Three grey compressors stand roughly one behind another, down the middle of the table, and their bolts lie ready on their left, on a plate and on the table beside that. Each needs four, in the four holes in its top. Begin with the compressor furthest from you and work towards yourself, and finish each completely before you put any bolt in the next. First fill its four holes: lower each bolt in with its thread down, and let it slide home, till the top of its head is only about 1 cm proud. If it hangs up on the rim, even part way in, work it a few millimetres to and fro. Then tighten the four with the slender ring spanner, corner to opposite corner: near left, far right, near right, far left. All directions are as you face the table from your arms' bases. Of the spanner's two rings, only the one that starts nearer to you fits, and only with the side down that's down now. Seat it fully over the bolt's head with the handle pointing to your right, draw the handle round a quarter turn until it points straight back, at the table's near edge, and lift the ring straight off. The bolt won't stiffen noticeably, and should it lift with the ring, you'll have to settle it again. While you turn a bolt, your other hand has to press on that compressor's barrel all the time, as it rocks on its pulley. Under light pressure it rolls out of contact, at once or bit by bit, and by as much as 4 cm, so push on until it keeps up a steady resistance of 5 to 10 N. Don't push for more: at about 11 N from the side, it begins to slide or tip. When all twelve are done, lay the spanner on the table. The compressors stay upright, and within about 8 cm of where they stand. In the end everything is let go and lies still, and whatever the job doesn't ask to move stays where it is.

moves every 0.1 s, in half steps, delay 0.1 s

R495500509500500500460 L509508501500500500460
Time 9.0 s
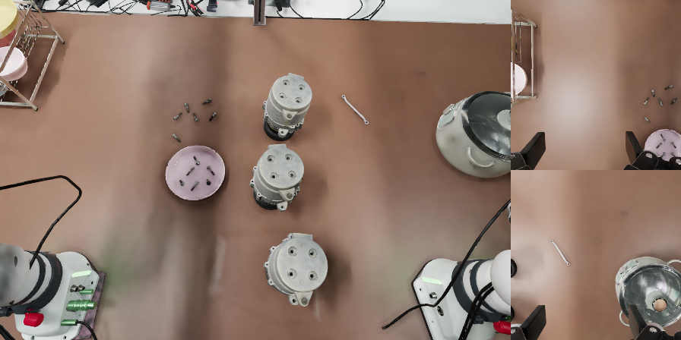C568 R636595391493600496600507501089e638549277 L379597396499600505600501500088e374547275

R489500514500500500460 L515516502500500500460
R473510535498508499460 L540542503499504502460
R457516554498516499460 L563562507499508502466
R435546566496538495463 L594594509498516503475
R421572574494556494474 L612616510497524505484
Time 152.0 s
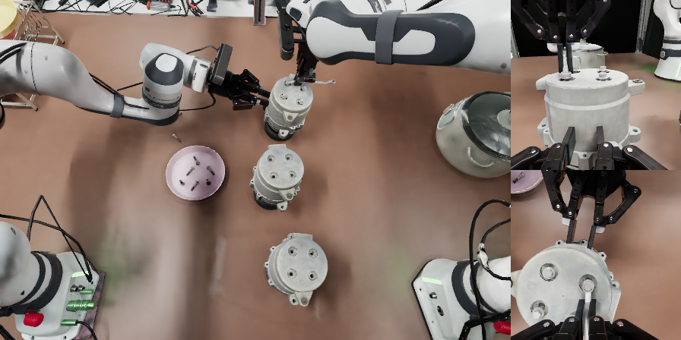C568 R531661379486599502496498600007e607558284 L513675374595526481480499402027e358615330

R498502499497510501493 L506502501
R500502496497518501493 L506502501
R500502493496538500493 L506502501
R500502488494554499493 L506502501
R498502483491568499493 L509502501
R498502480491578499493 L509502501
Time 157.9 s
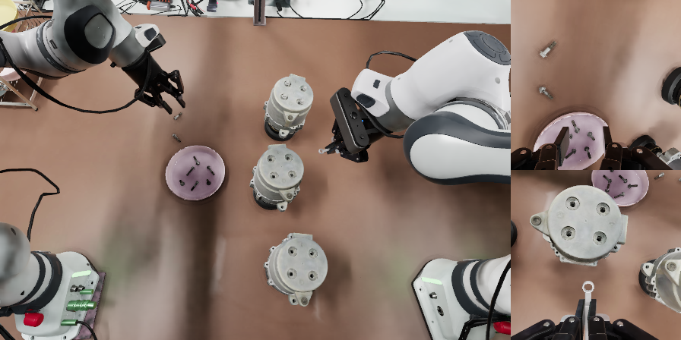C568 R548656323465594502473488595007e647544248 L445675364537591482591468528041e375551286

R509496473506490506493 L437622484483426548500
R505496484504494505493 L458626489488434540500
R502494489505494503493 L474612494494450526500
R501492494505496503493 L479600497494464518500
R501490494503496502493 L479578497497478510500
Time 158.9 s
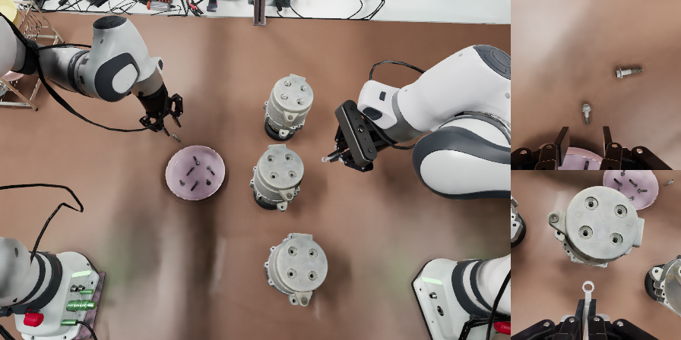C568 R549657319464593502469486594007e651545246 L437698361514598485571500570041e379557295

R503494495 L483526502
R504496498 L483526502
L483524502
L481524501
L481524501
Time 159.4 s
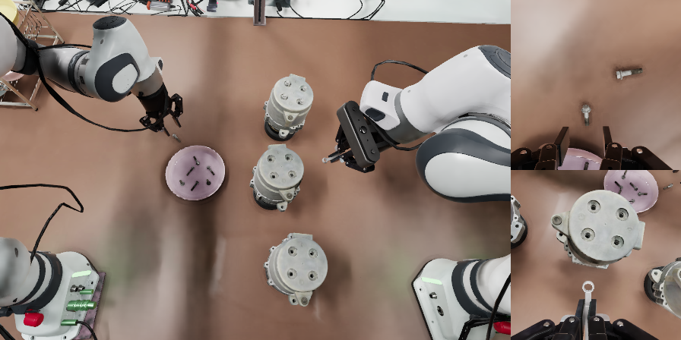C568 R549656318463593502468485594007e653545245 L437698361514598485571500570041e379557295

L481524501
L481524501
L481524501
L484522500
L488516497
L493510496
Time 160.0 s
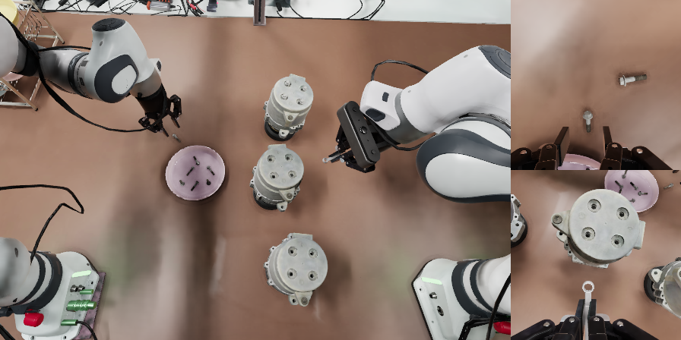C568 R549656318463593503468485593007e653545245 L435701361514598485570501571041e378558296

L495502497
L497496498
L497494498
L496494500
L496494500
L496494500
L497494498
L497494498
L497494498
L497494498
L497494498
L497494498
L497494498
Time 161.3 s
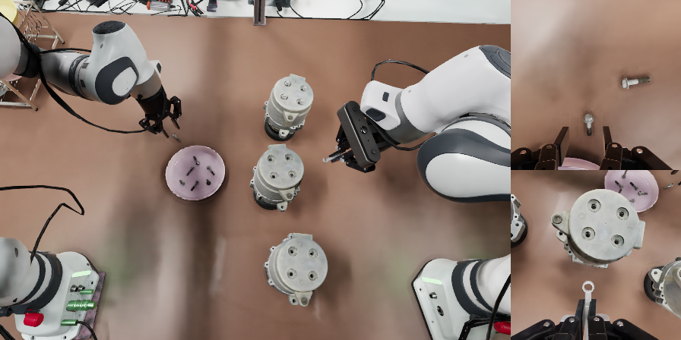C568 R549656318463593503468485593007e653545245 L435702361515598485570501571041e378558297

L498494496
L498494496
L498496496
L498496496
L498502496502500501486
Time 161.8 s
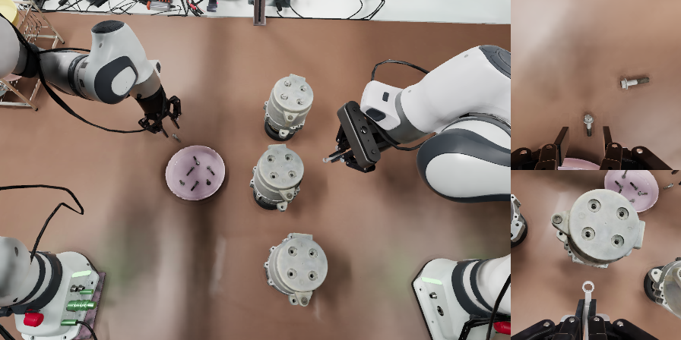C568 R549656318463593503468485593007e653545245 L435702361515598485571500571041e378558297

L498508499502500501486
L498524499502500501490
L497540501
L499544502
L502546501
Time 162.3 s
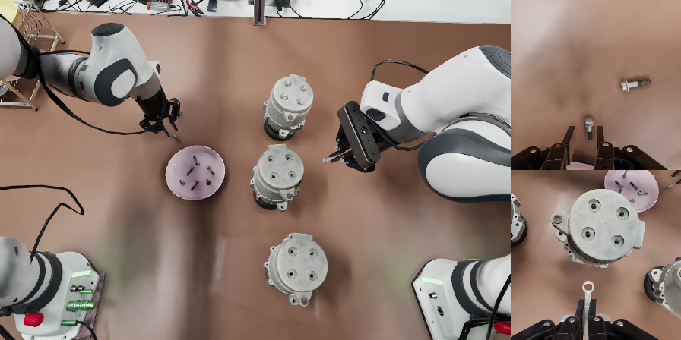C568 R549656318463593503468485593007e653545245 L434704362515598486571499570027e377559298

L504538500
L506530501
L508520502
L507514504
L507512504
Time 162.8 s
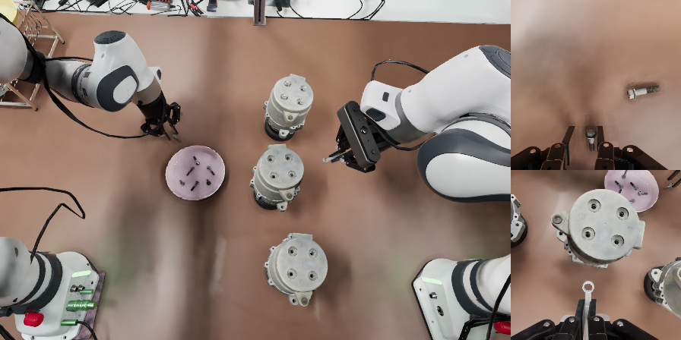C568 R549656318463593503468485593007e653545245 L434708361515598485572499570027e377561301

L507510504
L507510504
L507508504
L506508506
L506508506
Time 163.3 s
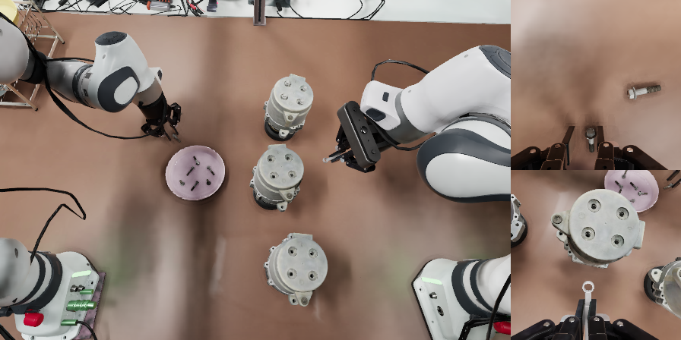C568 R549656318463593503468485593007e653545245 L434708361515598486572499570027e378561301

L506508506
L506508506
L506508506
L507506504
L505504503
L503502502
hold
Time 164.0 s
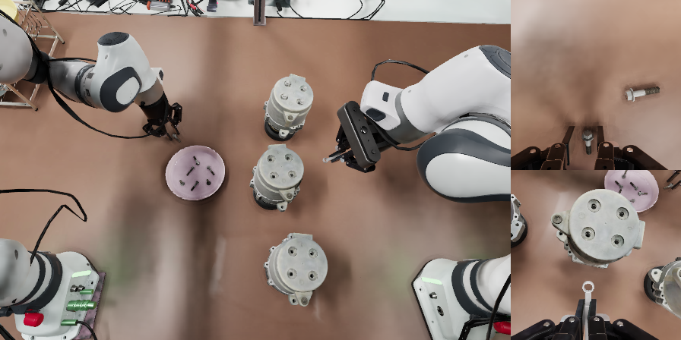C568 R549656318463593503468485593007e653545245 L435709362515598485571500570027e378562302

hold
L500500500500500500472
L498500499500500500472
L498500499499502502475
L498500499499502502485
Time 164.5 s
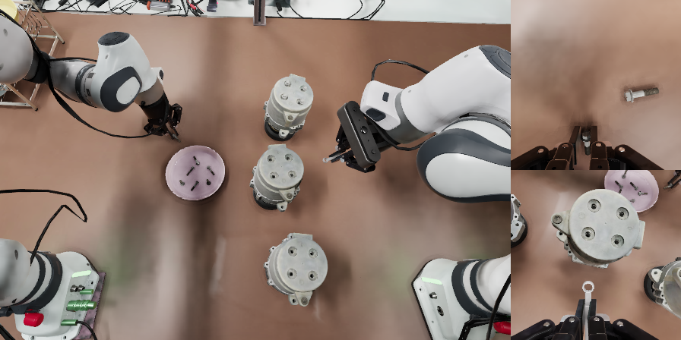C568 R549656318463593503468485593007e653545245 L435709362515598486571500571014e378562302

L499500497500500500487
L499500497498500499487
L499500497498500499487
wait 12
L500500496
L500500496
hold
hold
hold
hold
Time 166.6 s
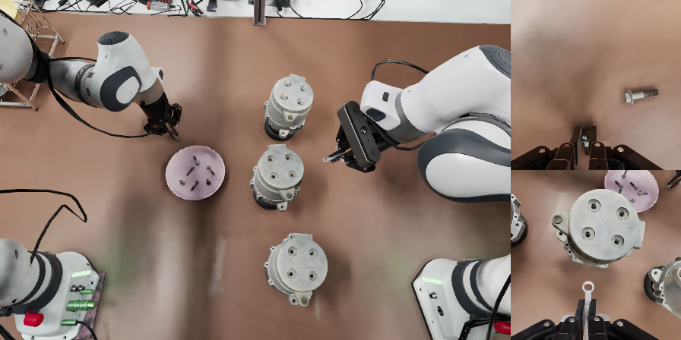C568 R549656318463593503468485593007e653545245 L435709362515598486571500571013e378562302

hold
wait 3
L501490498
L503480499
L512454495500508496490
L519428495502518492490
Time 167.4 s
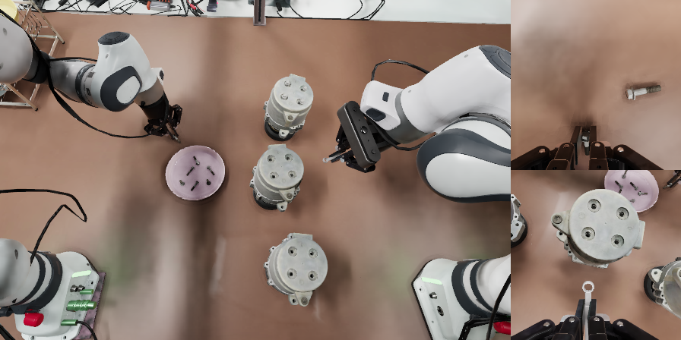C568 R549656318463593503468485593007e653545245 L435709361515597484571500570013e378562302

L538396487506536482490
L552374479508552475490
L563370472512566468490
L566378467516572465490
L567394465521574461490
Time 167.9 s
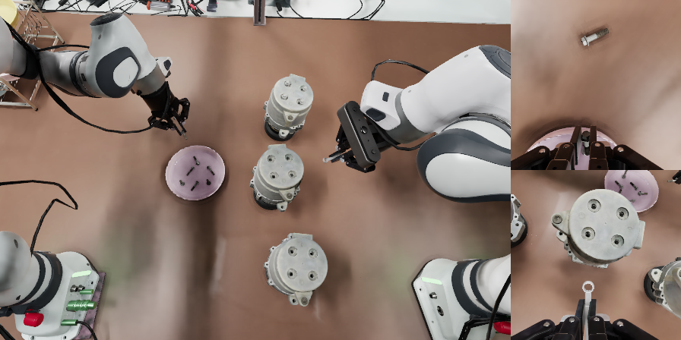C568 R549656318463593503468485593007e653545245 L447693357527594479587486548013e375557295

L568406463523576458490
L565418464526576455490
L562426465529576454490
L561432467532574454490
L561436467535572453490
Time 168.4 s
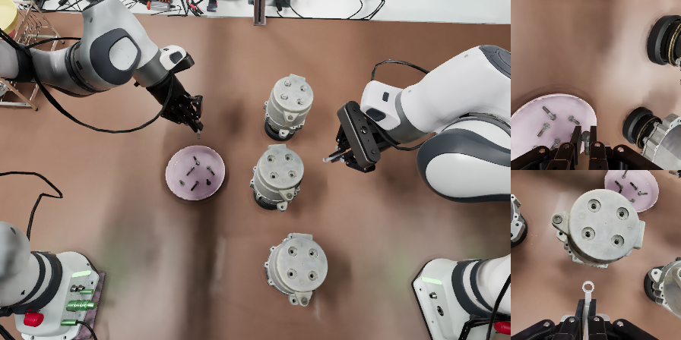C568 R549656318463593503468485593007e653545245 L464676349545585473588453499013e374553289

L564438466537568452490
L566442467541566450490
L569446466542564448490
L571452465543562446490
L574456465544560445490
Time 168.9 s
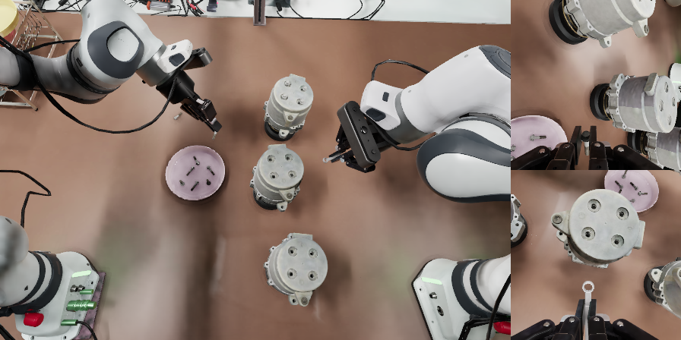C568 R549656318463593503468485593007e653545245 L478663342559574468556434450013e371552288

L579458468548556442490
L587460467550552439490
L591460468551548437490
L598462463551544437490
L602462460553542438490
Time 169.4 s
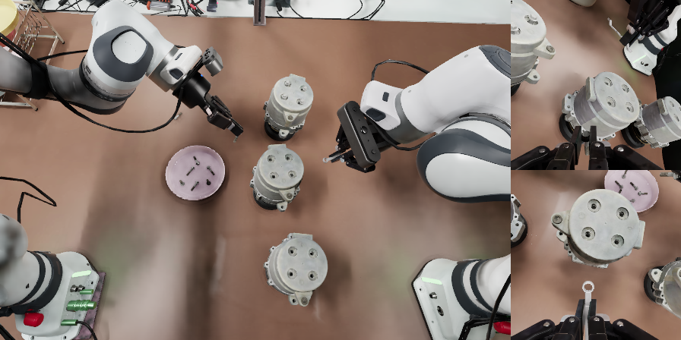C568 R549656318463593503468485593007e653545245 L494654334571560464506443418013e364558296

L614468456553538438490
L624476450553536441490
L621492453547528448490
L615504459540522456490
L590520474528514468490
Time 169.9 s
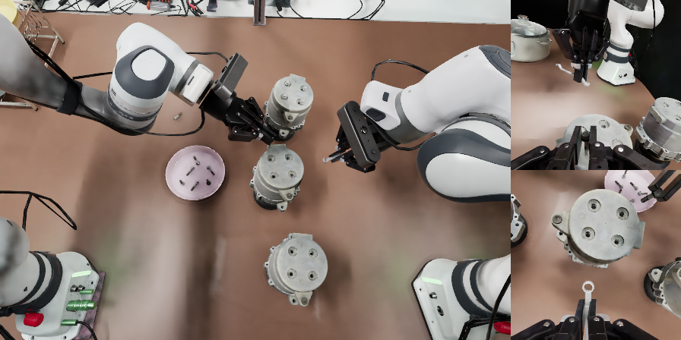C568 R549656318463593503468485593007e653545245 L513647325581543461468477408013e360572311

L567532488521508480490
L543540502513502489490
L527540509509498496490
L517534510506498501490
L513528510505498503490
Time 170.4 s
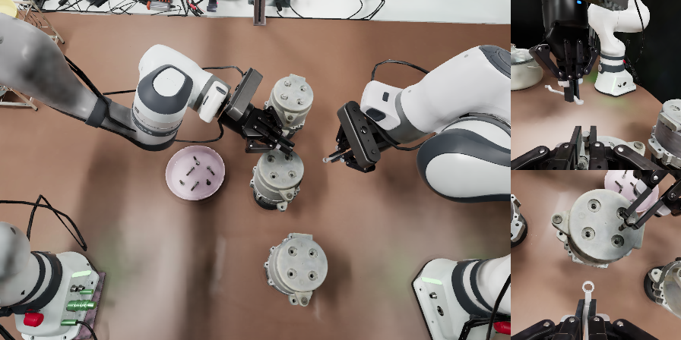C568 R549656318463593503468485593007e653545245 L523649321585535460461491409013e363584320

L513524510506498506490
L512524507506496506490
L512524507506498506490
L512524507506498506490
L510524506506498506490
L510522506506498506490
